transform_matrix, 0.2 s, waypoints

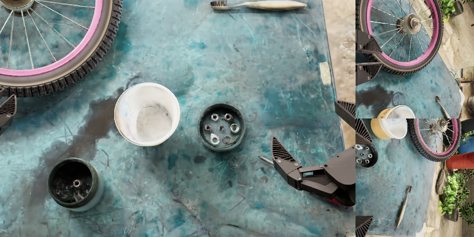R 328 -228 180, 82 28 -49, 32 -95 -1, 108. L 429 220 203, 69 -37 -62, -62 -75 -23, 18. Camera 149 -30 871, 29 -1 -96, -18 -98 -4
right matrix: 0.466 0.323 0.824 0.328 0.154 -0.946 0.284 -0.228 0.871 -0.006 -0.491 0.180; gripper: 0.108
left matrix: 0.382 -0.619 0.687 0.429 -0.543 -0.751 -0.375 0.220 0.748 -0.230 -0.623 0.203; gripper: 0.018

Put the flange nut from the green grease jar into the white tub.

right matrix: 0.453 0.350 0.820 0.318 0.153 -0.937 0.315 -0.205 0.878 -0.017 -0.478 0.156
left matrix: 0.358 -0.714 0.602 0.400 -0.656 -0.651 -0.381 0.220 0.664 -0.259 -0.701 0.193; gripper: 0.017
